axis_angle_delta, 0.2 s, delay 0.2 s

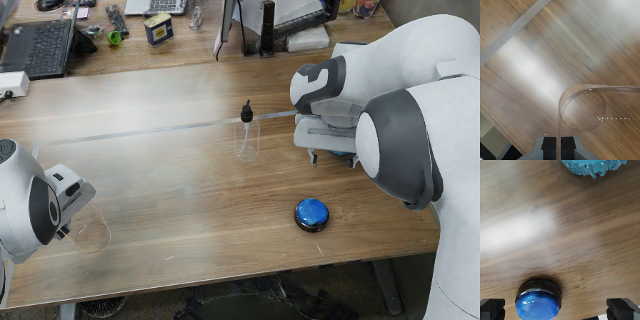R 510 -279 107, -40 10 -91, -31 -95 4, 77. L 409 349 121, 0 0 -100, 72 -70 0, 3. Camera 5 27 880, 57 -9 -82, -15 -99 0

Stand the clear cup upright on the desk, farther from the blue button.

right position: -3.1 3.8 -2.1; rotation: 0.09 0.22 0.97 14.1; gripper: 7.8
left position: 0.1 0.4 0.0; rotation: 0.19 -0.07 -0.98 0.7; gripper: 0.0
